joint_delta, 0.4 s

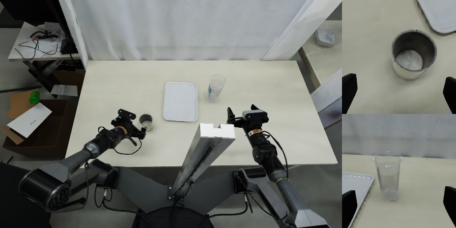R joints 9 41 -13 4 -6 -5, 262 -266 239, 95 12 -30, 14 -99 4, 99. L joints -22 61 -15 2 8 -3, 223 203 118, 60 -24 -77, -39 -92 -1, 100. Camera -132 39 928, 46 -1 -89, 3 -100 2

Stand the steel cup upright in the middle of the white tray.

R429173603509706472501 L479553488503472488500
